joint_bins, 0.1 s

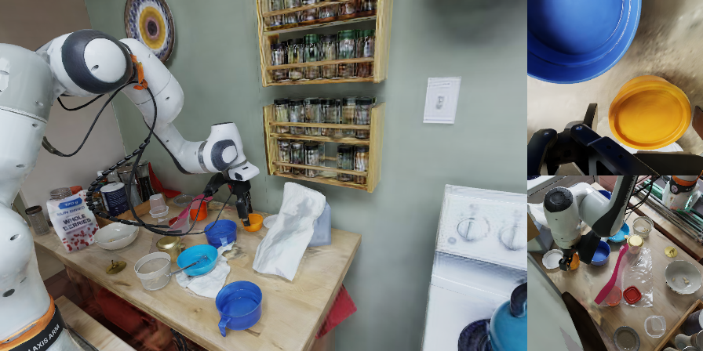R joints -1 30 -2 -114 -11 148 66, 623 -55 38, 7 -13 -99, 86 50 -1, 88. Camera -69 -608 546, 77 53 -37, 54 -84 -8

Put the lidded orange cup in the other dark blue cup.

128 128 128 128 128 128 128 254
